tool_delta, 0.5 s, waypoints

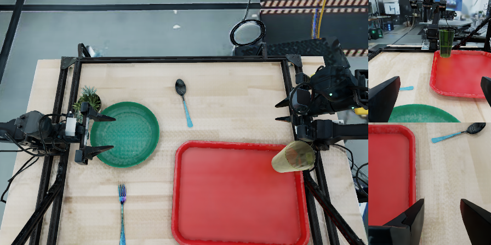R 279 633 255, -59 80 11, 10 -6 99, 36. L -215 672 205, 100 6 3, 3 -1 -100, 80. Camera 859, 0 94 33, 100 0 0

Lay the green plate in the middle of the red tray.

R500500500500500500501 L429547485487435511500
